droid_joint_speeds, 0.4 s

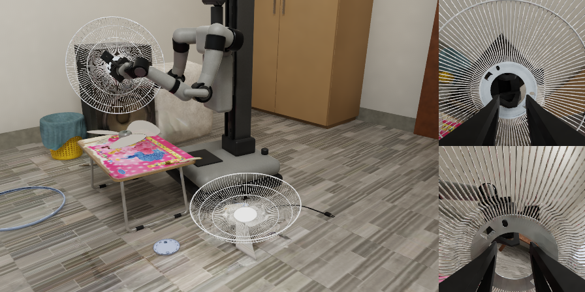R joints 4 31 6 -107 38 -38 -76, 493 -136 698, 16 94 31, 72 -33 62, 39. L joints -12 0 -5 -112 41 75 -55, 504 -89 707, -5 -99 9, -70 10 71, 31. Torso joints 238. Base. Camera 995 1694 968, -47 -81 -34, -87 50 0

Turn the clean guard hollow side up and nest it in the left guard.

[0.00, 0.00, 0.00, -0.01, 0.00, 0.00, 0.00, 0.38, 0.03, -0.11, -0.18, 0.07, 0.09, -0.14, 0.26, 0.66, 0.000, 0.000, 0.000, 0.000]
